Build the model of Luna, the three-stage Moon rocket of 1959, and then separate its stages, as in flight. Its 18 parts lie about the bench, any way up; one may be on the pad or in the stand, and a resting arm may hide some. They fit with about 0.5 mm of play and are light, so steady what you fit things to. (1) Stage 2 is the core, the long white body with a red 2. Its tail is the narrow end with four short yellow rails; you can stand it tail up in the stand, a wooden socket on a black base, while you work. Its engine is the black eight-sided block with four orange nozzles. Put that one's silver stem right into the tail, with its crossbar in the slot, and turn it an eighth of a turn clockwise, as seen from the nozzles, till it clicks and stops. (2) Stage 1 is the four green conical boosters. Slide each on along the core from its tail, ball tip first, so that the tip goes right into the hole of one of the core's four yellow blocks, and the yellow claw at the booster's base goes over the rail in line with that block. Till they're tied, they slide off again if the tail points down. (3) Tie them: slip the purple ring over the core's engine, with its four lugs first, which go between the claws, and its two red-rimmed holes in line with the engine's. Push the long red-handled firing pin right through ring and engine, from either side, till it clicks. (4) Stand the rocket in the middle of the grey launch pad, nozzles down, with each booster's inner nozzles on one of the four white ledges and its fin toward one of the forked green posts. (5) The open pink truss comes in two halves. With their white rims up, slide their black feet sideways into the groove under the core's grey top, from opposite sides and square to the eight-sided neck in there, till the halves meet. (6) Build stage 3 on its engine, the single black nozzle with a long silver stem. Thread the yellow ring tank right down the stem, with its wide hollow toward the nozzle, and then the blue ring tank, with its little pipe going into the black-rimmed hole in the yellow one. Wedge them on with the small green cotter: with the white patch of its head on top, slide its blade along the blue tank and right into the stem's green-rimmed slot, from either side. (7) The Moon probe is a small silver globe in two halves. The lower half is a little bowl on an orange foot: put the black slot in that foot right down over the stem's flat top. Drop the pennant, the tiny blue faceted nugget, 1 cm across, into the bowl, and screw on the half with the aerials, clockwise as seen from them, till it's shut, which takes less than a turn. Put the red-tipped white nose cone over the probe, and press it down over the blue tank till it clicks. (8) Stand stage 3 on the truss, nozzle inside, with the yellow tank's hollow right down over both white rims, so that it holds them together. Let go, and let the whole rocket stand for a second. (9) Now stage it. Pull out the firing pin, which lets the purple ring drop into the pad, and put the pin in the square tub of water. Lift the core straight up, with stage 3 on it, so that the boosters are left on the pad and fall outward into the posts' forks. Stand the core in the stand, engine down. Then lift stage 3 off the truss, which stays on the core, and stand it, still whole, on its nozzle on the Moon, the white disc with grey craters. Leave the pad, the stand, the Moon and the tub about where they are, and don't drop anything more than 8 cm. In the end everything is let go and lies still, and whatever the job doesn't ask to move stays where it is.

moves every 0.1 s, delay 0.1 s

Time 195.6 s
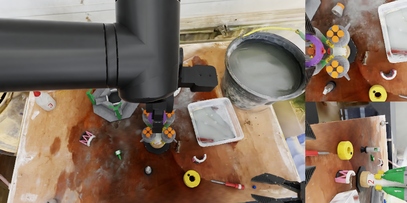C564 R578678259409537519520500598041e632590225 L501633301498600500499500400048e436543271

L502504499
L501505500e502498499
L501506499e502499499
L500505500
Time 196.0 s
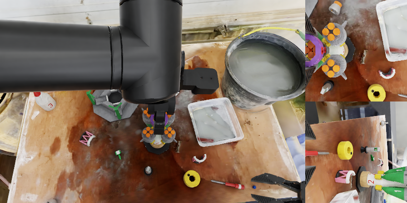C564 R578678259409537519520500598041e632590225 L502635301499600500499500400048e437543272

L500503500
L500502499
hold
hold
